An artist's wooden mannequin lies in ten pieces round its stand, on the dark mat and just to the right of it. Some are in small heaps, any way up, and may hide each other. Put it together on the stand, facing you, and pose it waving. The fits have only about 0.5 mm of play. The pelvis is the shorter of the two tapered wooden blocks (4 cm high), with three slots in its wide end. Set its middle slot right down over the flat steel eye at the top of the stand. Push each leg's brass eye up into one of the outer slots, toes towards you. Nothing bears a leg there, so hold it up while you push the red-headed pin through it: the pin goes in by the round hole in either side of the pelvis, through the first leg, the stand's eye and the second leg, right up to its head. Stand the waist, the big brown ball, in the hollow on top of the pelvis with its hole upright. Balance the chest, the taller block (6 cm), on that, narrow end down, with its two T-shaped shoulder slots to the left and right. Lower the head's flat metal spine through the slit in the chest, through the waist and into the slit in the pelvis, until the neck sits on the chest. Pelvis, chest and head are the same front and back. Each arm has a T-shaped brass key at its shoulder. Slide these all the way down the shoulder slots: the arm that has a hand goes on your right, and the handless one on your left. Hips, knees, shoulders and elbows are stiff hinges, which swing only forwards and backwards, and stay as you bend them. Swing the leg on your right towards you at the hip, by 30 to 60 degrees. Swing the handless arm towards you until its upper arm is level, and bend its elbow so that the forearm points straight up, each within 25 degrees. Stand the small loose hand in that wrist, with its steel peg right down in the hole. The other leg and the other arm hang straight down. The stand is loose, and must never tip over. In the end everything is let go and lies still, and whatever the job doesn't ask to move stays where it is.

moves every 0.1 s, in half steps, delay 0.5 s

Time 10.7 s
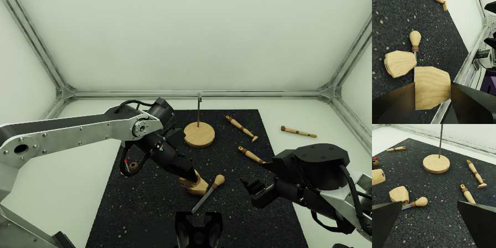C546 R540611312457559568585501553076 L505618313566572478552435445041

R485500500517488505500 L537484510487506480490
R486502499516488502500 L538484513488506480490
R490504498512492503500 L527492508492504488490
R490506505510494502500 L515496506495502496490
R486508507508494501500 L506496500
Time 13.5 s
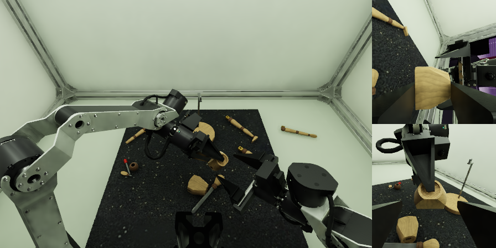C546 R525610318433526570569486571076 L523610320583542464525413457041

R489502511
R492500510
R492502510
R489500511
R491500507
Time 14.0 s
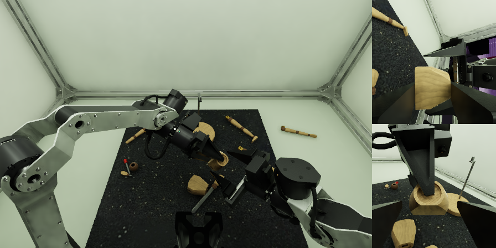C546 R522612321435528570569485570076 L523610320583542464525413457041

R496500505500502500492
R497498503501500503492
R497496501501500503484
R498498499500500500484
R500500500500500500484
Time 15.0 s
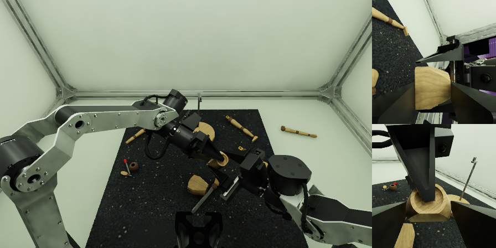C546 R520613323435527570570485570054 L523610320583542464525413457040

R500498500500500500492
hold
hold
hold
L501500498500500500520
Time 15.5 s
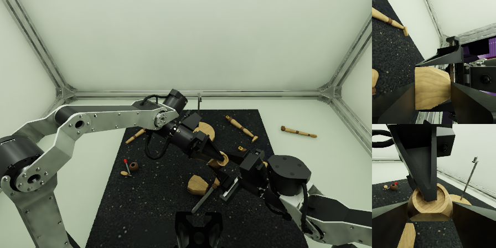C546 R520613323434528570569485571051 L523610320583542464525413457040

L501500498500500500520
L500500500501500498514
hold
hold
hold
hold
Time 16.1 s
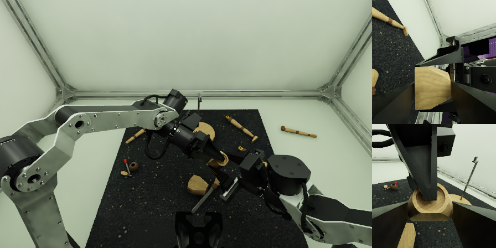C546 R520613323434528570569485571051 L523610319583542464525413458058

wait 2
L482490508
L463480518
L451474526
L452468528
L450472534505496498500
L452476541510496497500
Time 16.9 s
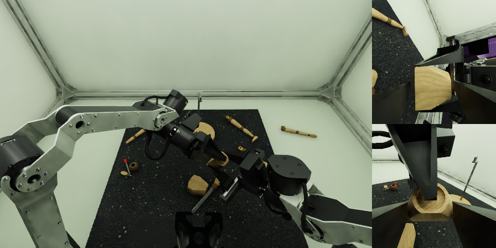C546 R520613323434528570569485571051 L522610319583541463525413458059

L465490555521494491500
L481504565532492485500
R496492520494508500490 L489514567536492484500
R495486541487516499490 L491518561536492484500
R490472563483522500490 L492516557537492487529
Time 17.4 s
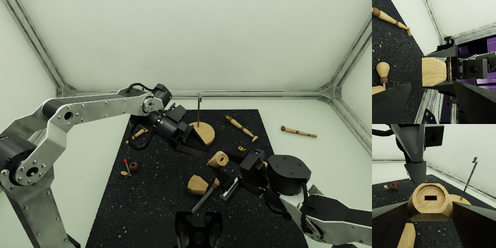C546 R520613323434528570569485571051 L511606324584542465525413457059

R489468571479526498490 L491514556536490486529
R491464576478530496490 L492512557536490486517
R492460574480530496490 L492514557535490488500
R491472550488518497490 L494514536520494493500
R489474549490516498490 L493512534517494494500
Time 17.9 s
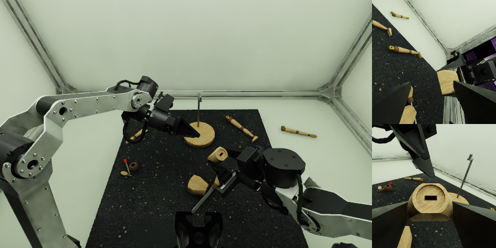C546 R519611329441533574575490565051 L507606341591538483517428433071

R491476556484520498490 L494510543523494492500
R490472558486518497490 L495508541523494492500
R486468563488518497490 L495512541520494493500
R487472566484522496490 L495512541523492492500
R484472567486520497490 L495510541523492492500
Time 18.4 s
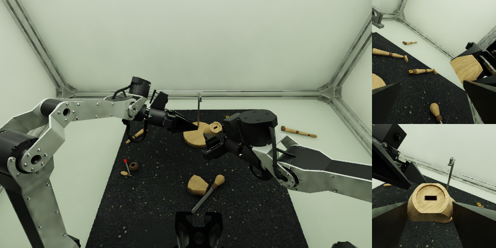C546 R518603342458546578587496549051 L506607352595530498515446417087

R481474570486520497490 L493514540523494492500
R481480574484522498490 L492514542524494492500
R481482574484520496490 L493514540522492494500
R485488571484520496490 L492512538523492492500
R489496567486520497490 L491510533523494492500
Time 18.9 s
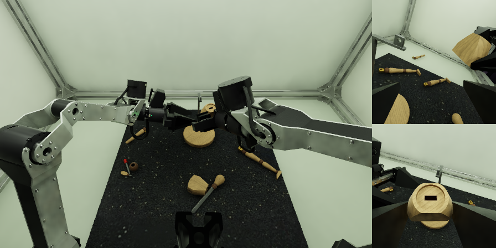C546 R516596355471555578593499536051 L506607361597522507515462409087

R491502561489518496490 L489514528518494492500
R493508545491514496490 L492512520511496494500
R494520532493510497490 L494510515512496496500
R498528523494508498490 L493508512512496496500
R502530518494506498490 L493506512510496495500
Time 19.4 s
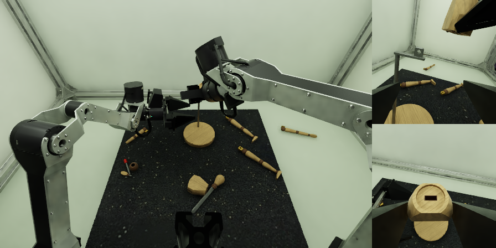C546 R513588370486565574598501517051 L504608371598511516518483403087

R505526515494506498490 L493508512508496497500
R505522515496506499490 L494506510507496498500
R504518512498506499490 L494504510507496498500
R502520512496506499490 L494502510508498497500
R502518512496504499490 L494504510508498497500
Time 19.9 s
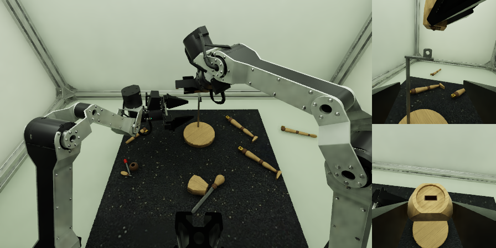C546 R512591377493569572600500510051 L503609374598504519519493402087

R503514510 L495506507
R502510505 L496504505
R501504503 L499500504
R501504503 L499500504
R501504503 L499500504
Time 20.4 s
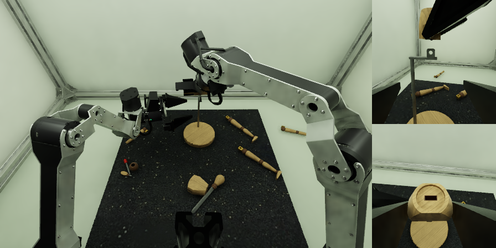C546 R513594379496571571600500506051 L502610375598500521521499402087

R501504503
hold
hold
hold
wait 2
R497502497
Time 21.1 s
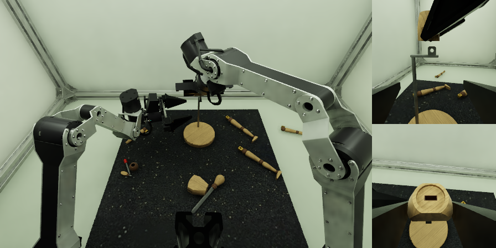C546 R513595380496571570600500505051 L502610376598500521521499402087

R494504493
R493508491500498500490
R495510491
R493506491
R494498493
R493496495
R495498496
R495498496
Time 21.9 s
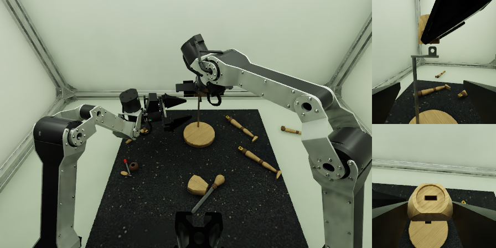C546 R513597380497572570600500505051 L502610376598500521521499402087

R497498497
hold
hold
hold
hold
hold
